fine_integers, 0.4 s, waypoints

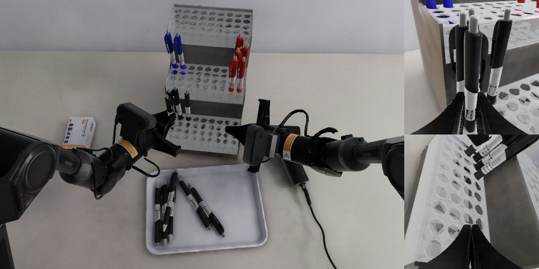R 423 -36 75, 45 80 -38, 74 -11 66, 0. L 439 113 97, 82 -52 -25, -53 -85 1, 10. Camera 12 5 718, 52 4 -85, 4 -100 -2
42271,-3649,7494,-15017,-19984,-16540,0,43918,11323,9691,21585,-6146,16629,983

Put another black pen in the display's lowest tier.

41881,-3814,6525,-15210,-20052,-16115,0,43828,11450,9379,21646,-6326,16639,0
